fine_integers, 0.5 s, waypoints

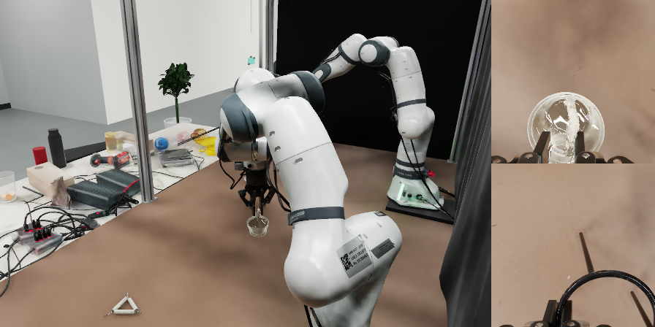R 587 -655 134, 0 0 -100, -28 -96 0, 8. L 427 42 110, -2 -1 -100, -72 -69 2, 24. Camera -123 1115 757, 45 -82 -36, -87 -49 0
58693,-65533,13424,-31077,4379,27,762,42724,4213,10973,28739,-12221,-262,2378

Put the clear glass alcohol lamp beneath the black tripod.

55205,-52003,17823,-31381,1414,-63,0,43983,3949,9409,28966,-12035,-97,4826
